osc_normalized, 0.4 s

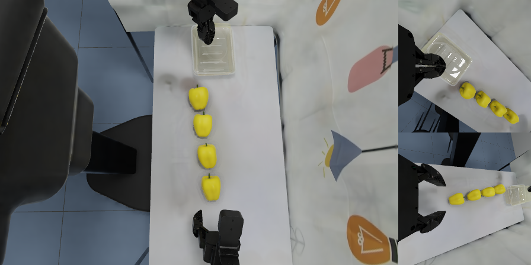R 295 -211 157, -4 43 -90, 99 -11 -10, 79. L 287 379 137, 11 -23 -97, -77 -64 7, 0. Camera 256 -98 889, 0 19 -98, 100 -1 -1

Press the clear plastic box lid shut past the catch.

[0.000, 0.000, 0.000, 0.000, 0.000, 0.000, -0.51, 0.005, 0.000, -0.053, 0.000, 0.000, 0.000, 1.00]
